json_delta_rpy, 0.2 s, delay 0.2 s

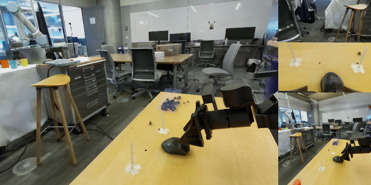R 561 8 82, 95 2 -32, 2 -100 1, 74. Camera 469 504 406, 44 -84 -32, -89 -45 -4

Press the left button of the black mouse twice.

{"arm": {"position": {"x": 1.7, "y": -0.4, "z": -1.7}, "rotation": {"roll": -0.1, "pitch": 0.0, "yaw": 0.2}}}
